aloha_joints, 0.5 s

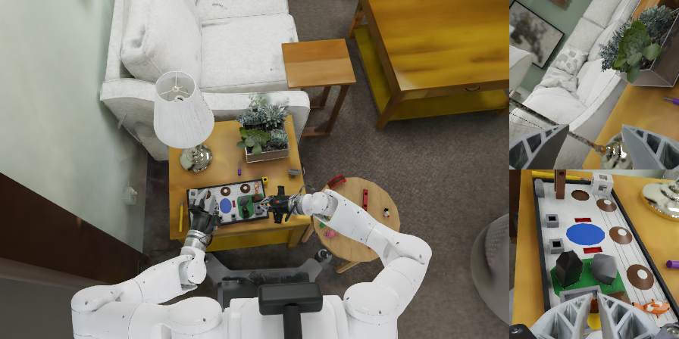R joints -48 -47 16 -85 23 6 28, 440 -2 105, 27 71 -65, 96 -19 20, 11. L joints 58 -16 3 -114 -12 8 52, 450 203 229, 95 -25 -17, -28 -51 -81, 42. Camera 17 59 1433, 40 -2 -92, -7 -100 -1
[1.006, -0.285, 0.059, -1.992, -0.206, 0.140, 0.912, 0.39, -0.839, -0.827, 0.275, -1.477, 0.406, 0.099, 0.489, 0.11]

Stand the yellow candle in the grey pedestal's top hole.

[1.006, -0.285, 0.059, -1.992, -0.206, 0.140, 0.912, 0.38, -1.032, -0.871, 0.405, -1.402, 0.610, -0.007, 0.402, 0.00]
